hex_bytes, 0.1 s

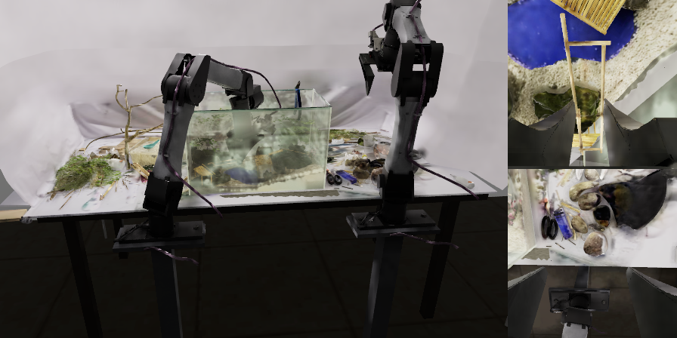R 393 278 1231, -6 88 46, 99 1 10, 87. L -52 494 1195, 12 99 1, 58 -6 -82, 29. Camera 578, 0 40 91, 100 0 0

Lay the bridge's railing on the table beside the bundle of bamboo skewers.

80080080080080080000086F77F728849843827FFF
